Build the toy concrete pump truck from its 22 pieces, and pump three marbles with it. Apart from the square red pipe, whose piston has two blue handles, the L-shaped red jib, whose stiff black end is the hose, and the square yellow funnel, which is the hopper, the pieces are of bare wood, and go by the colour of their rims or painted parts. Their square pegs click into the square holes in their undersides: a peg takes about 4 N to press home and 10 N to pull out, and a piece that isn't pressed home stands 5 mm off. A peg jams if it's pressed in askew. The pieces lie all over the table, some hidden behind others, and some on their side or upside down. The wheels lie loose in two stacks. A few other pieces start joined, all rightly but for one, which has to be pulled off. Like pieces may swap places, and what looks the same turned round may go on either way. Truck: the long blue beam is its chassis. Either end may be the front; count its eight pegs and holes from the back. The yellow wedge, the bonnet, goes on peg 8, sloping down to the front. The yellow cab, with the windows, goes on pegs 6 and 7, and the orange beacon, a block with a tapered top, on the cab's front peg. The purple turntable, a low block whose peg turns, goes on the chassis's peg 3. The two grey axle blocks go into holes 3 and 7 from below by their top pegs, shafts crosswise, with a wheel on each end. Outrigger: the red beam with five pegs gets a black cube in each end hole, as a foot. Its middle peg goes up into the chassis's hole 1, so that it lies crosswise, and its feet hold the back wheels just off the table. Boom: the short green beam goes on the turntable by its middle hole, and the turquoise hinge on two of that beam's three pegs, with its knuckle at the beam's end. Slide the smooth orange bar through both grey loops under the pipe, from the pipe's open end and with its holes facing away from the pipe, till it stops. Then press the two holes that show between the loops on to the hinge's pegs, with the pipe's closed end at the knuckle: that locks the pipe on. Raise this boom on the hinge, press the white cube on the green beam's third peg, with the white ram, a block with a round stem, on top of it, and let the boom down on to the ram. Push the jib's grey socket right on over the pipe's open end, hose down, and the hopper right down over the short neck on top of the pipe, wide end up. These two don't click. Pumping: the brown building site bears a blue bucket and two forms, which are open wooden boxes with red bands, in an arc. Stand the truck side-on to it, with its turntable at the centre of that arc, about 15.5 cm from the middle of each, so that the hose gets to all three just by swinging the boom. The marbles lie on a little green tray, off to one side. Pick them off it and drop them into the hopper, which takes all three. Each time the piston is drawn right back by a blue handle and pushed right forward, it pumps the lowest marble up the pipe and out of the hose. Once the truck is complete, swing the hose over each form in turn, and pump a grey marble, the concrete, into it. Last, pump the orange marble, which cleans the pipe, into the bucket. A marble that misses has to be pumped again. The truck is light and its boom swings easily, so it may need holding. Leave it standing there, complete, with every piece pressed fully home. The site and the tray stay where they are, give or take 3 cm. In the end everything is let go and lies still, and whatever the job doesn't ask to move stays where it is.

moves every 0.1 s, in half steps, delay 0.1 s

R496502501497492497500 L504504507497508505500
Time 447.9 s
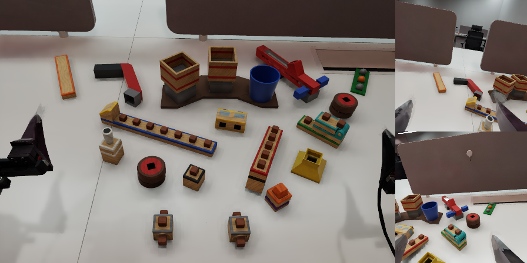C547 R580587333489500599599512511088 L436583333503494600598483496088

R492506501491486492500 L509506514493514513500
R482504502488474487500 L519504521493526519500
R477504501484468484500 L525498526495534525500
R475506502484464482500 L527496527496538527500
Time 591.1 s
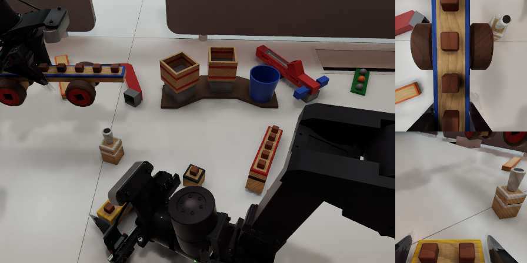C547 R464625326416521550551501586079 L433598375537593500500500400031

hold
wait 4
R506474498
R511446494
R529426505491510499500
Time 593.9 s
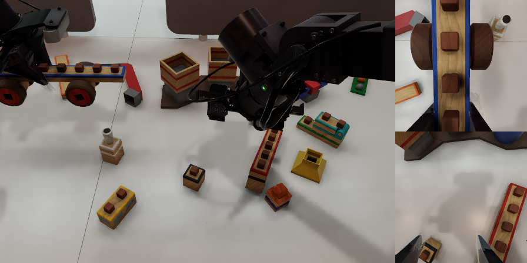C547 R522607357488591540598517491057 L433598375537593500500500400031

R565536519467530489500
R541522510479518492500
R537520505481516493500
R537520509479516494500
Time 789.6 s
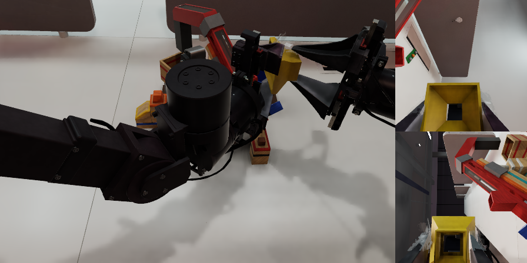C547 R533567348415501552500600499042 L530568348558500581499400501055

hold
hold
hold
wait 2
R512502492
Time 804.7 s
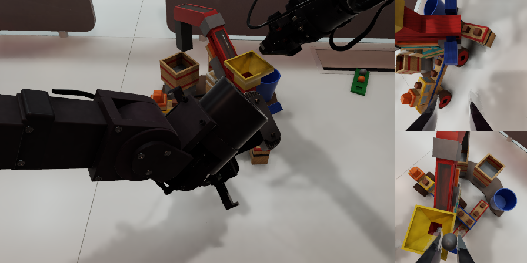C547 R526573360457579543571501570016 L508596336523565572543560432033

R473500488505490503490 L501494504
R478496490503492503490 L501496502
R485494492503496503490
R488500495
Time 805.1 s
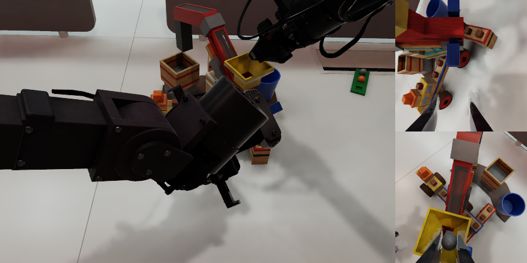C547 R522574359455579542569501573016 L508596337523565573544560433033

R491506499
R494508500
R494506500
R496502499
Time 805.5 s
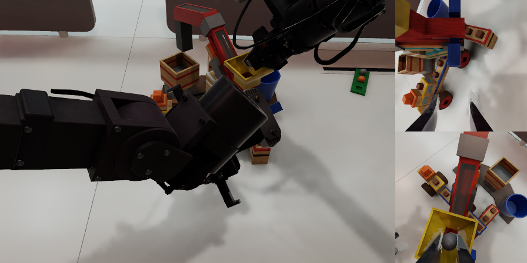C547 R521576358454579541568501573016 L508596337523565573544560433033

R498496501
R498494501
R498492501
R498492501
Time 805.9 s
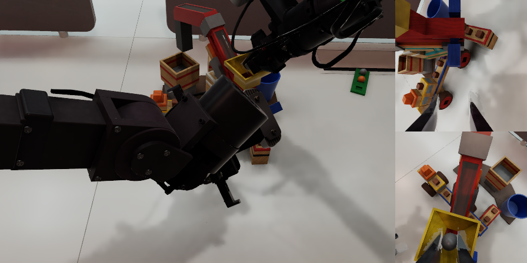C547 R521577358454578542568501573016 L508596337523565573544560433033

R498494501
R498494501
R501494502
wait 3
R500498500500500500514
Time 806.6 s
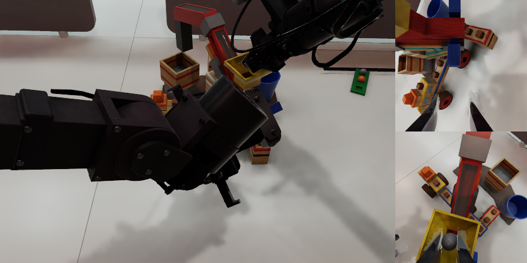C547 R521576358454578542568501573016 L508596337523565573544560433033

R500500500500500500512
R500500500500500500508
hold
hold
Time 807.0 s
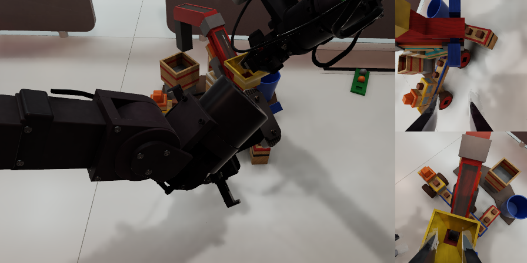C547 R521576358454578542568501573026 L508596337523565573544560433033

hold
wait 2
R509486501500500500506
R518474503500500500506
R540480514497506499500
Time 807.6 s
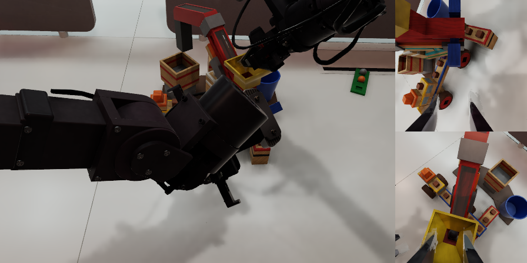C547 R522573359454577544569501572031 L508596337523565573544560433033

R558492525495514497500
R552500523493514498500
R548510527493514498500
R554518531493518498500
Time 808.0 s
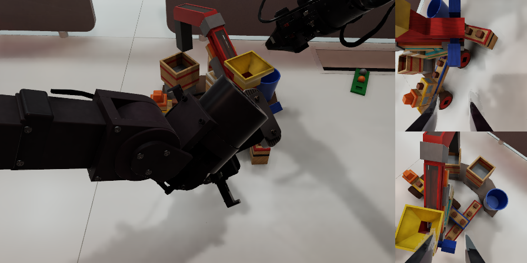C547 R533571365459578547576501565032 L508596337523565573544560433033

R562522537493522498500
R539516525494514500500
R539516525494514500500
R550516532494518500500
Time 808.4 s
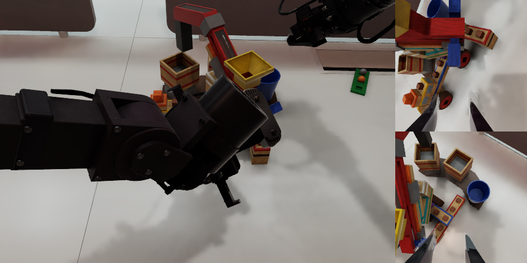C547 R542573371465579550583502556032 L508596337523565573544560433033

R563520539493522498500
R539516525493514498500
R539518523493516498500
R550520530494520500500
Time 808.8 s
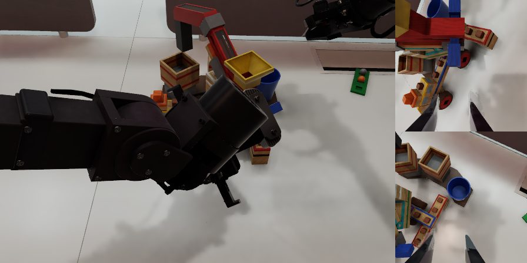C547 R551575377471581551589503546032 L508596337523565573544560433033

R565524538493524498500
R542518527495516497500
R539522525494516500500
R546530532494518500500
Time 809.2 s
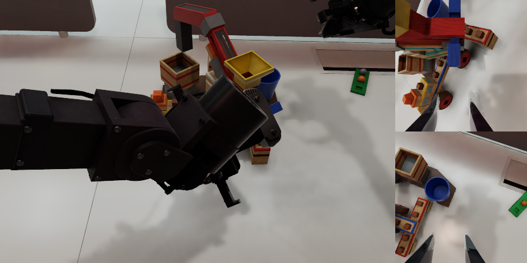C547 R561578383478582553594503534032 L508596337523565573544560433033

R561538539493524498500
R538526528496516499500
R534528527496516499500
R540536533496518499500
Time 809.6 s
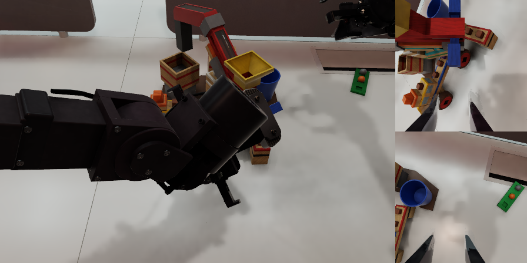C547 R570583389485584552598504522032 L508596337523565573544560433033

R553548540496522499500
R538532528496516499500
R534528527497516499500
R540536533496518499500
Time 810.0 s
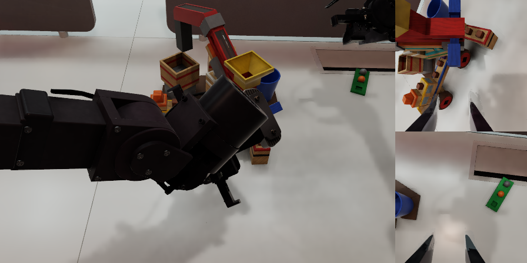C547 R578589396492585552599504510032 L508596337523565573544560433033

R552550538493522498500
R539536525496518499500
R535532525497516499500
R540536533497518499500
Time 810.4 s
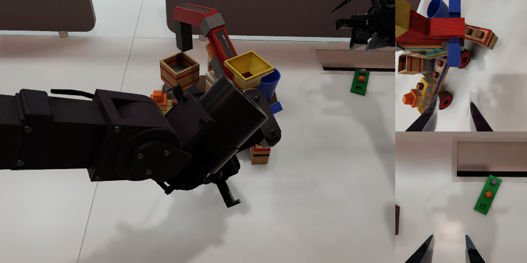C547 R586596401498586550600503498032 L508596337523565573544560433033

R552548538495522497500
R539536523496518499500
R534532523496516499500
R539536532496518499500
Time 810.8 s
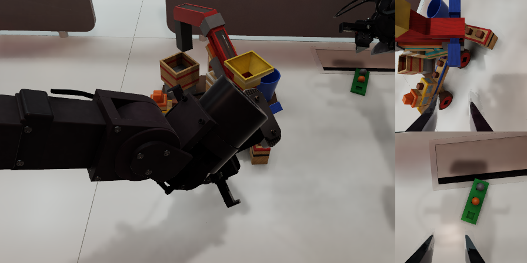C547 R594602408505587549599502486032 L508596337523565573544560433033

R550552532491522499500
R536540516491516499500
R532540515493514498500
R531542526496514499500
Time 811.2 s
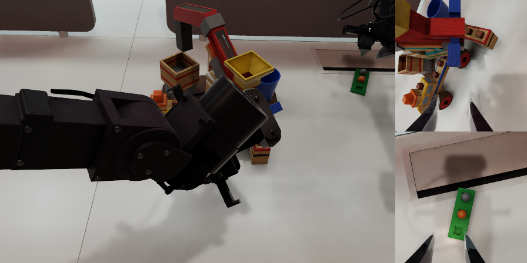C547 R601609414511588546597501476032 L508596337523565573544560433033

R530546522494514500500
R527546512493510498500
R518538511496506499500
R512536513
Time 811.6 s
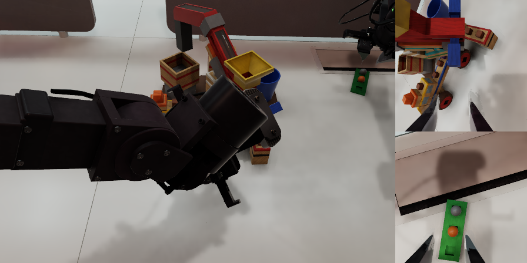C547 R606617419514589544595501469032 L508596337523565573544560433033

R507528508497504499500
R506524505
R506520506
R504520507
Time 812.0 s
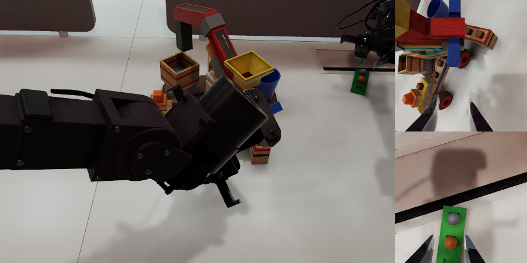C547 R607621421514589544595500468032 L508596337523565573544560433033

R504522505
R506520505
R506520505
R505518503
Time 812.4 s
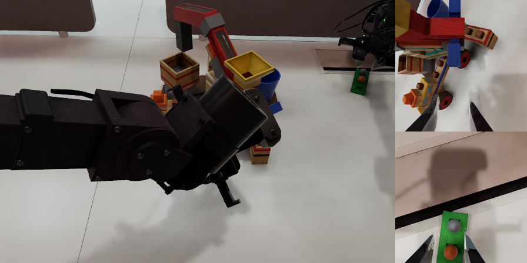C547 R607624422514589544595500468032 L508596337523565573544560433033

R504514501
R504508499
R504506499
R503506497
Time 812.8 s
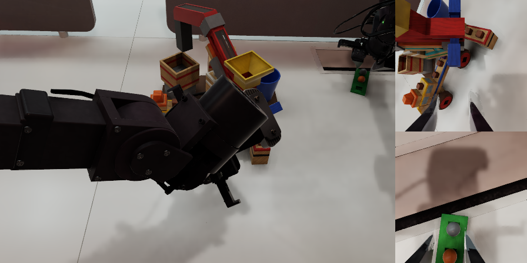C547 R607625422515589543595500468032 L508596337523565573544560433033

R503506497
R503506497
R501504497
R501504497
R499504498
R499504498
R499504498
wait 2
R501510502
R501514504498498501500
R502514508
